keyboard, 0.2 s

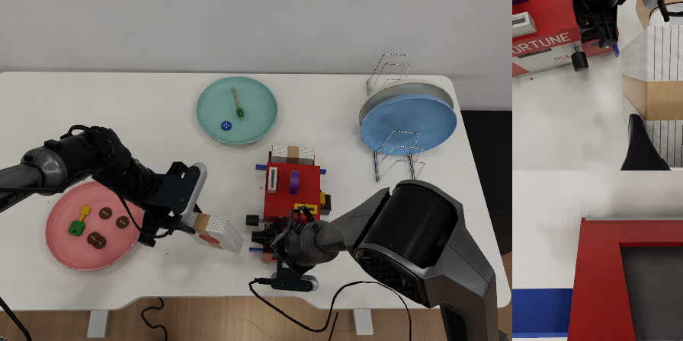R 81 820 255, 2 92 40, -100 -1 7, 27. L -98 673 236, 51 85 -15, -29 1 -96, 28. Camera 854, 2 90 44, 100 -2 0

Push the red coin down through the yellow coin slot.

R> w1 x5 L> x11
